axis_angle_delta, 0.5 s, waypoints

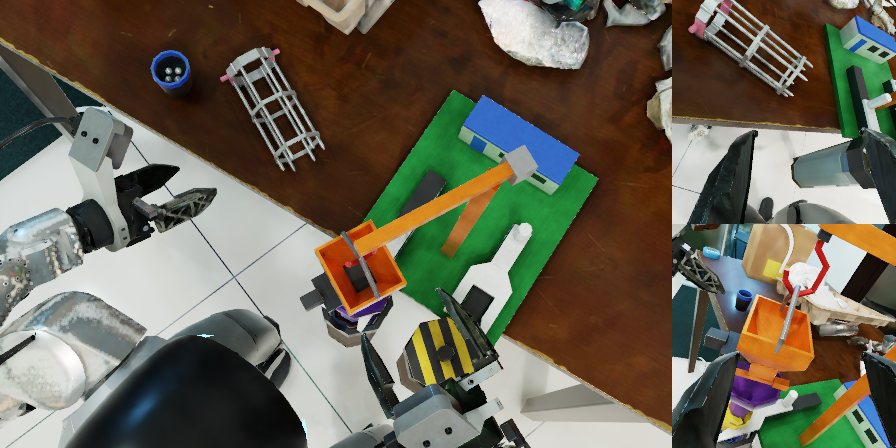R 192 -45 234, 34 94 -6, 88 -30 37, 76. L 168 223 122, 87 -21 -44, 7 -85 53, 64. Camera 82 -61 987, 18 16 -97, 66 -75 0

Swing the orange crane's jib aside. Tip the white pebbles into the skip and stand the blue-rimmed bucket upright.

right position: 1.6 -1.3 4.4; rotation: -0.29 -0.96 0.04 44.5; gripper: 4.0
left position: 2.3 11.6 -6.9; rotation: 0.95 -0.05 0.30 33.2; gripper: 6.4
